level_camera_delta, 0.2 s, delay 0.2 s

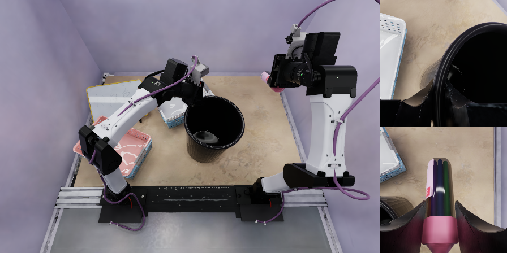R 308 467 452, -2 61 79, 100 0 2, 41. L 49 593 447, 74 58 33, 57 -29 -77, 15. Camera 857, 0 87 48, 100 0 0

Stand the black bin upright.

R500500500500500500459 L487497498493496491485
